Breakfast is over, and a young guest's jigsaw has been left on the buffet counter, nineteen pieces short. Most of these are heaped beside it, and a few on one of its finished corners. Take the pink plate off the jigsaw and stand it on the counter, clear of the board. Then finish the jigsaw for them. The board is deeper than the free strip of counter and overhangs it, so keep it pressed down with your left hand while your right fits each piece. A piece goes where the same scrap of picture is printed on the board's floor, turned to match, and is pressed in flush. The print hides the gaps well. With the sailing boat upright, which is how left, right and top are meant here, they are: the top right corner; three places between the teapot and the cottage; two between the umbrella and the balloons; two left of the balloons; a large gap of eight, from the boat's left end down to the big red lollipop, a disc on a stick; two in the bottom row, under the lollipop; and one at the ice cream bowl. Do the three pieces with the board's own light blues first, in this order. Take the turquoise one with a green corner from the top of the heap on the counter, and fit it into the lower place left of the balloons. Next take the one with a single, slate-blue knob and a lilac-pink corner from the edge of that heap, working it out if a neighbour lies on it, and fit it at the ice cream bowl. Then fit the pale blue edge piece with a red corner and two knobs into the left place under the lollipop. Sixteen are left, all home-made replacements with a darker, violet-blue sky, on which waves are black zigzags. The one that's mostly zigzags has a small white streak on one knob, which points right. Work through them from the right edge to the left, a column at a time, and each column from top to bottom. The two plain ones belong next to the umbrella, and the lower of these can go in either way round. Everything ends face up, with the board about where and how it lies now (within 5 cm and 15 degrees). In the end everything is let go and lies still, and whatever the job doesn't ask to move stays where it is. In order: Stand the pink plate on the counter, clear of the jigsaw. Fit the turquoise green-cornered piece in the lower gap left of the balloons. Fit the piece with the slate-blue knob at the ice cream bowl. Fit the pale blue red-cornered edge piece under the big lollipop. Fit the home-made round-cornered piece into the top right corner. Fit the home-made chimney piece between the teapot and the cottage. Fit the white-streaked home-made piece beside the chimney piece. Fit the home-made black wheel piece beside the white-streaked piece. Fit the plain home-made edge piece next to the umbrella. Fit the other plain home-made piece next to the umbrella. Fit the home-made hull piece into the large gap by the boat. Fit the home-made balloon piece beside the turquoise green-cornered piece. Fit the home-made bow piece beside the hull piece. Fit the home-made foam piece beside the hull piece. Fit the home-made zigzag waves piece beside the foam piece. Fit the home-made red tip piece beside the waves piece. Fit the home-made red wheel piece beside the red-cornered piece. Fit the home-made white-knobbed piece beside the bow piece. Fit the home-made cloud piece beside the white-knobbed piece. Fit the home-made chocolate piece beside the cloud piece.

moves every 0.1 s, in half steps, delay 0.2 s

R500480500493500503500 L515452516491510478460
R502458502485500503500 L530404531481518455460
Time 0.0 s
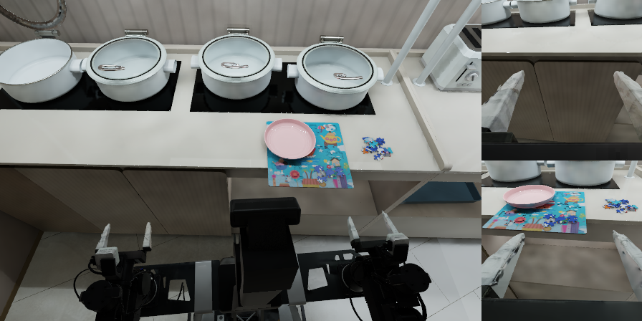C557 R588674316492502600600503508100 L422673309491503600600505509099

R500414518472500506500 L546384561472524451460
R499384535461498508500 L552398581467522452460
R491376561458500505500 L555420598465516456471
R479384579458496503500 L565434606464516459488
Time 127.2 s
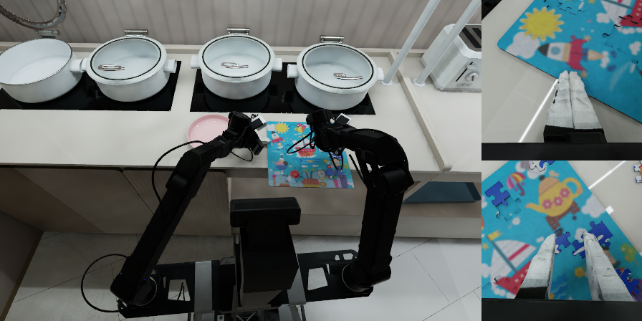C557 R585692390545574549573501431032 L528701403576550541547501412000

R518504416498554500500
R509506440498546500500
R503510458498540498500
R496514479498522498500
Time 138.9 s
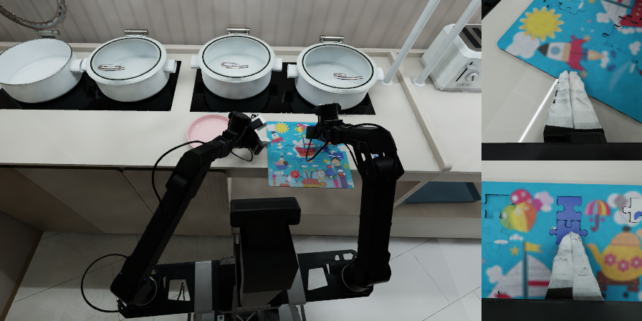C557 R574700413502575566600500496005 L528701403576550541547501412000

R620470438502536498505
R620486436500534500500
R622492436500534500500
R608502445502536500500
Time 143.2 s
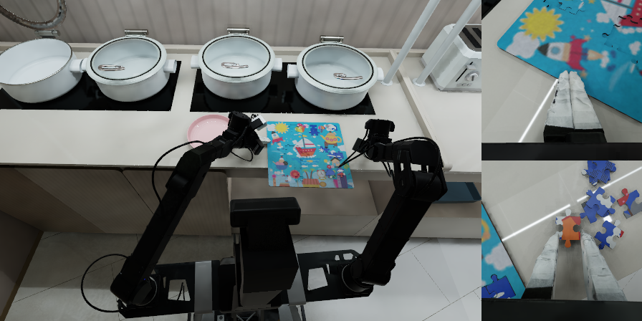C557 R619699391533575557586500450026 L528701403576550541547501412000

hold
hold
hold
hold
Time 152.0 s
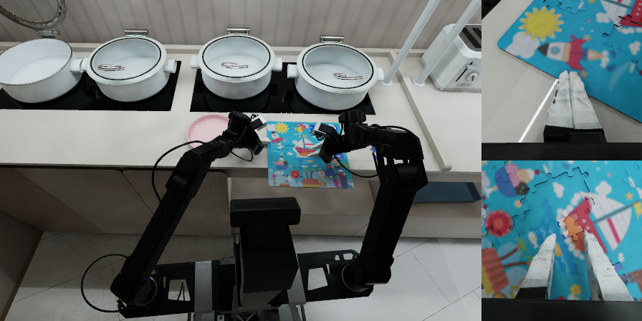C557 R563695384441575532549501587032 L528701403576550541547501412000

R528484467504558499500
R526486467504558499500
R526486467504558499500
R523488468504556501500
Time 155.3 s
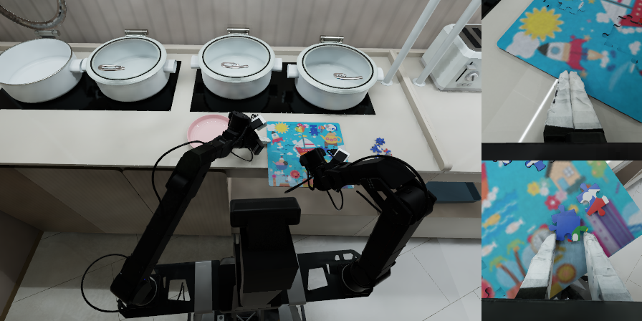C557 R579701364541575553579501439032 L528701403576550541547501412000

R500500500500500500487
R500500500500500500492
R500500500500500500495
R500500500500500500495
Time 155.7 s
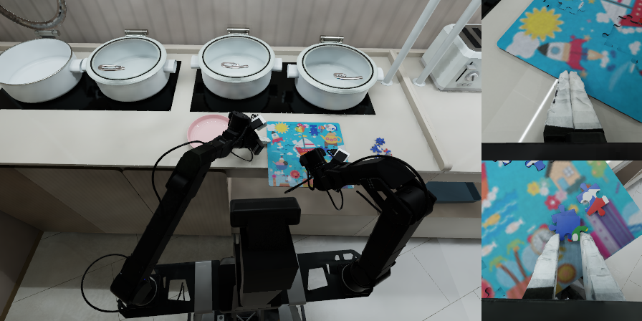C557 R579701364541575553579501439024 L528701403576550541547501412000

R500500500500500500495
R500490502504500501505
R500482502505500503500
R500474500502500502500
R500466500498500500500
R499474504
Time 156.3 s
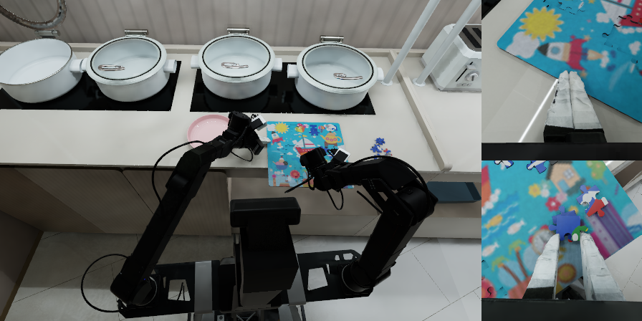C557 R579700364541574553579501438024 L528701403576550541547501412000

R499484506
R500494502
R500494502
R500494502
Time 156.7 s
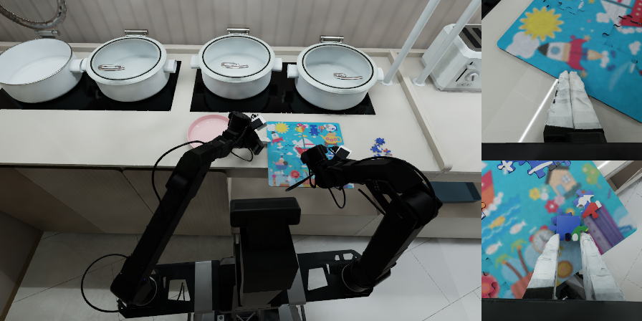C557 R580697363541575552579500438024 L528701403576550541547501412000

R500494502
R500496502
hold
hold
hold
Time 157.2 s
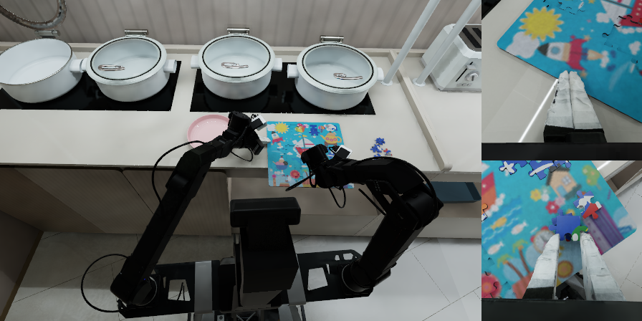C557 R579696364541574553579500438024 L528701403576550541547501412000

R490496520500492500500
R479494540500484500500
R458492583500474500500
R442494610498468500500
R434496627502468500500
R433498629502468500500
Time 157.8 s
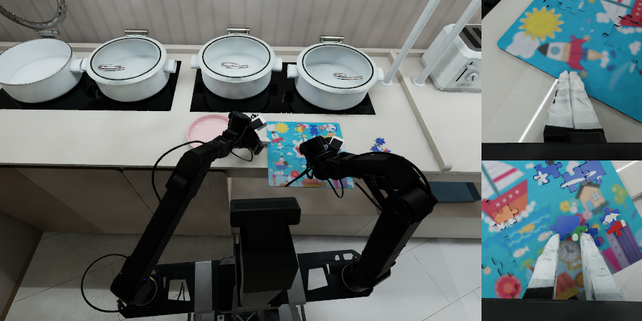C557 R573694374533575558587500451024 L528701403576550541547501412000

R433502629500468500500
R435504629500470500500
R447510615500470500500
R457514603500470500500
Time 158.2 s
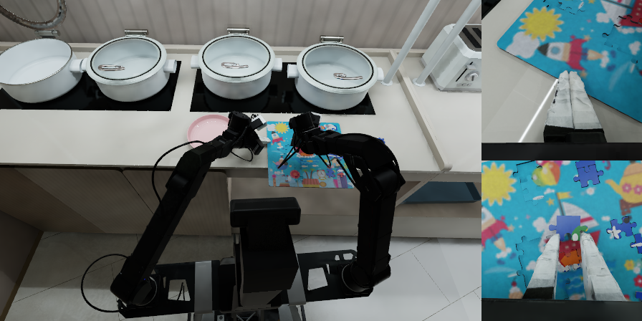C557 R559693399517574565596500474024 L528701403576550541547501412000

R476518575500476500500
R486520554502480500500
R500524527500488500500
R510524512
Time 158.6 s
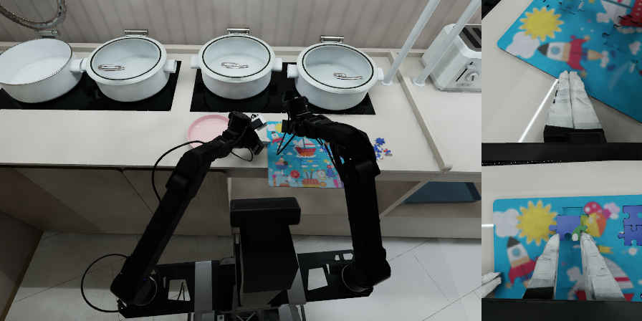C557 R551695416504574567600500494024 L528701403576550541547501412000

R512522503
R510524500
R507520497
R504516499
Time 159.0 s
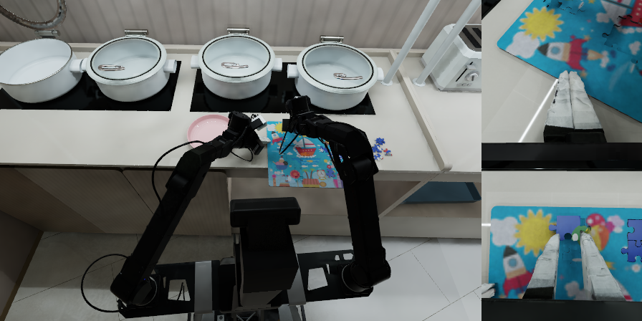C557 R551697419501573568600501497024 L528701403576550541547501412000

R502512498
R502510498
R502510498
R502510498
R502510498
R502506500
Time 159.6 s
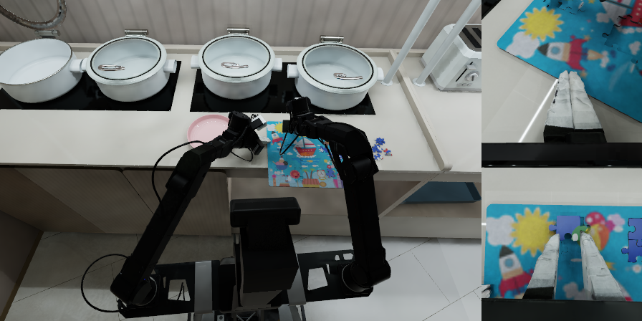C557 R552698419501573568600501497024 L528701403576550541547501412000

hold
hold
hold
hold
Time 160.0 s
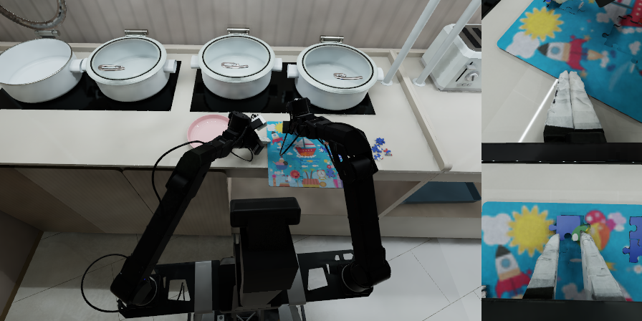C557 R552699419502574567600500497024 L528701403576550541547501412000

R504502501 L498506502
R505504503 L500512502
R507506506 L500510502
R507510504 L498510502
R504512501 L498510502
R502510500 L498510502
R500508500500500500514 L498510502
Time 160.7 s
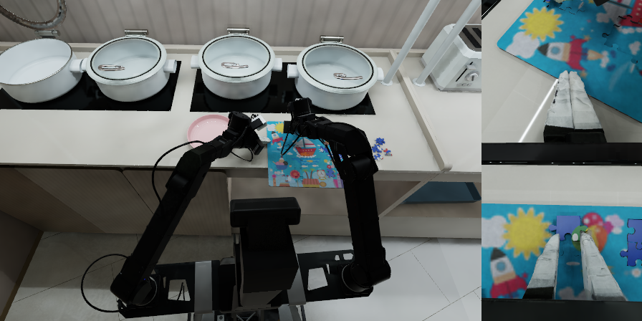C557 R553700420501574567600501497024 L528701403576550541547501412000

R500504500500500500509 L498510502
L498510502
L498510502
L498510502
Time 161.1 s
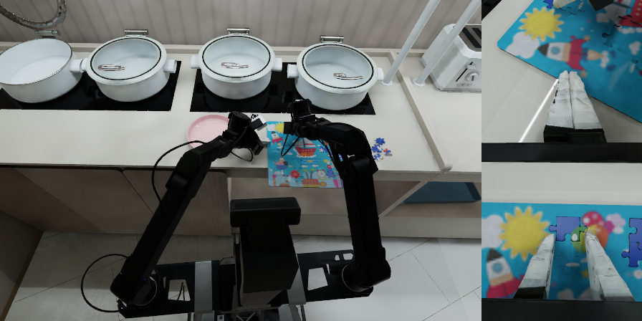C557 R553701420502574567600501497034 L528701403577549541547501412000

L498510502
R500494500 L498508502
R500488500502500500500 L498506502
R500482500 L498502502
R500482502503500503500
R500482502
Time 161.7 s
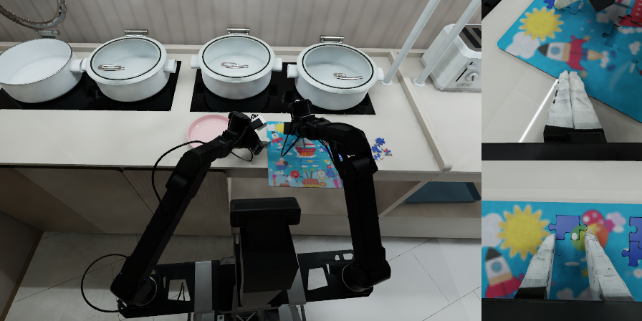C557 R554701419502574567600500497034 L528701403577549541547501412000

R500486502
R500490502
R500492502
R500492502
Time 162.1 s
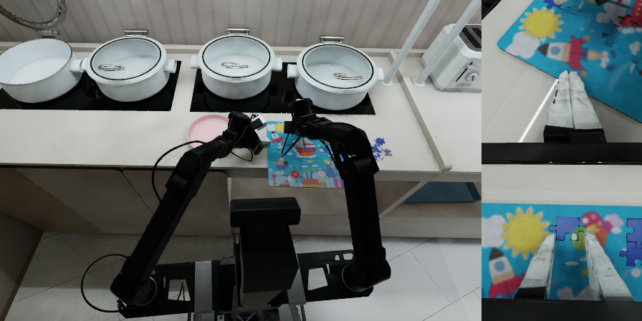C557 R554700420501574568600501497034 L528701403576550541547501412000

R500492502
R500494500
R500494500
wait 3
R496504507498500498467 L498506502
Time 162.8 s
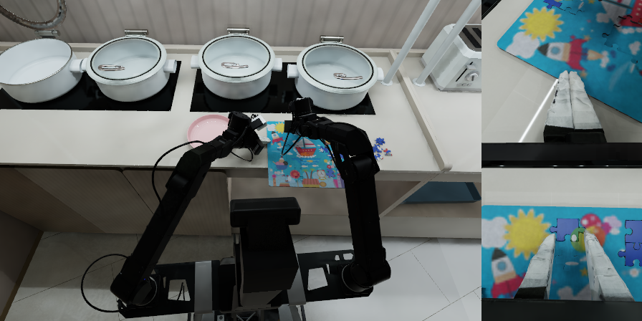C557 R553699420501573568600501497034 L528701403576550541547501412000

R493508513497500497467 L498508502
R492508517498500500481 L498510502
R493512513 L498510502
R499514504 L498510502
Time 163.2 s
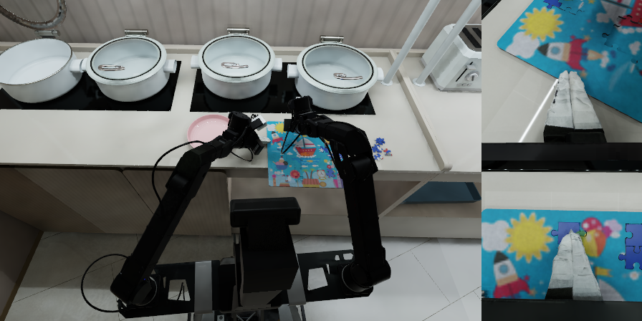C557 R553699421501574568600501497000 L528701403576550541547501412000

R502516498 L498510502
R503512497 L498510502
R503512497 L498506502
R502512498 L498502502
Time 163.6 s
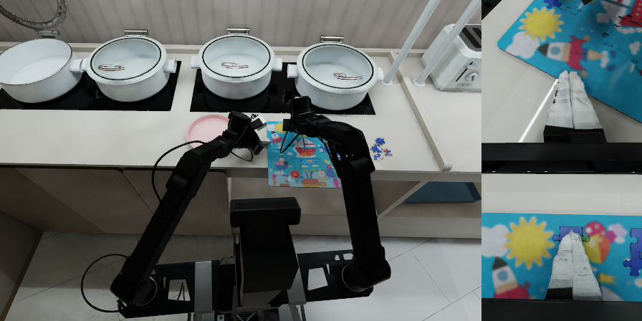C557 R553700422501574568600501497000 L528701403577550541547501412000

R502510498
R502508498
R502506498
R500506498
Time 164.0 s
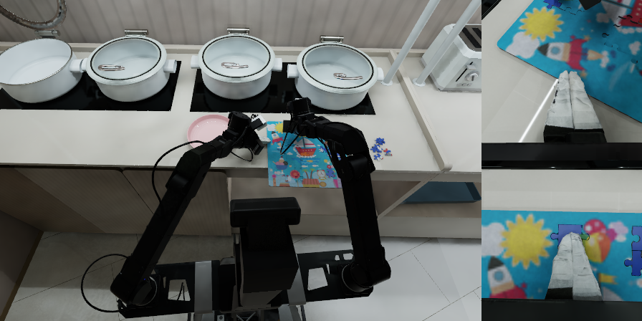C557 R553701422501574568600501497000 L528701403576550541547501412000

R500504498
hold
R500494500
R500484500502500500500
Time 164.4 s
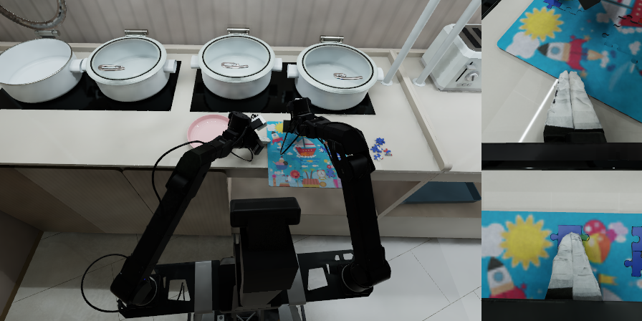C557 R553701422501573568600501497000 L528701403576550541547501412000

R500478500500500500500
R500472500
R503470497502510500533
R508474490502520500533
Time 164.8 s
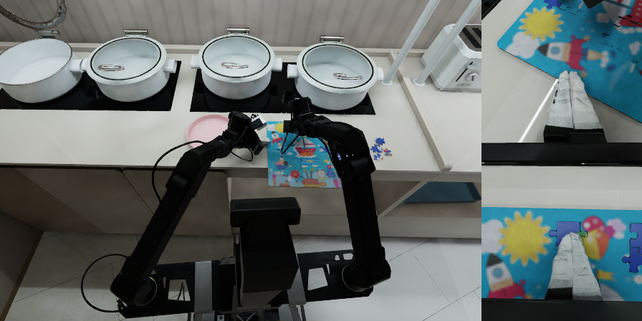C557 R553701421502575566600500497000 L528701403576550541547501412000

R522476464502538500523
R533472444502552500505
R543470425500556500500
R550474419500556500500
